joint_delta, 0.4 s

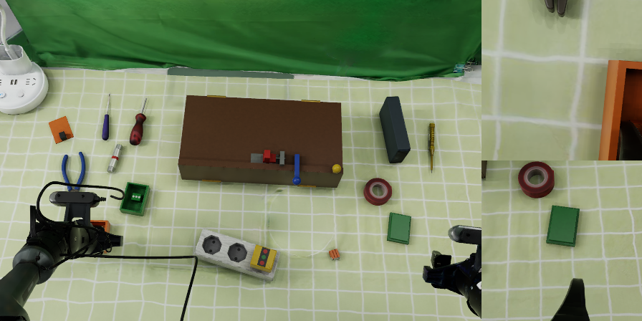R joints -16 54 -37 15 42 -23, 247 -330 178, 58 0 -82, 0 -100 0, 58. L joints 3 90 -36 1 25 1, 278 321 20, 25 1 -97, 7 -100 1, 18. Camera 11 9 1027, 42 3 -91, 7 -100 0

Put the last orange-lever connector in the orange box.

R500500500500500500501 L501431474495594503499
